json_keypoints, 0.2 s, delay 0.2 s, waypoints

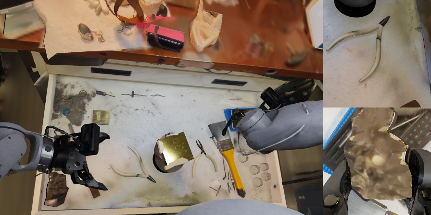R 390 -291 59, 38 -38 -84, -71 -70 0, 48. L 229 171 130, -5 -93 -36, -99 -2 17, 121. Camera 136 207 854, 33 -23 -92, -1 -97 24
{"right": {"points": [344.8, -244.9, 160.1, 414.7, -267.2, 59.2, 366.2, -315.0, 59.1]}, "left": {"points": [235.2, 282.9, 173.9, 160.2, 170.1, 142.2, 298.7, 172.4, 118.2]}}

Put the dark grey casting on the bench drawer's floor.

{"right": {"points": [342.3, -246.8, 179.8, 402.8, -278.9, 79.2, 374.1, -307.2, 79.1]}, "left": {"points": [235.1, 282.1, 174.4, 160.0, 169.4, 142.7, 298.5, 171.6, 118.8]}}
